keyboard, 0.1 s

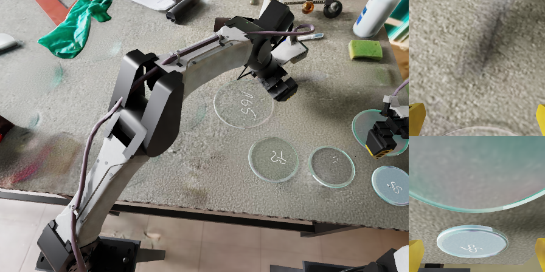R 427 519 206, -2 93 -36, 100 1 -5, 93. L 176 516 434, 49 83 25, 47 -1 -88, 93. Camera 556, -4 89 45, 100 4 0

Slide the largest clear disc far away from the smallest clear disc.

L> f10 s2
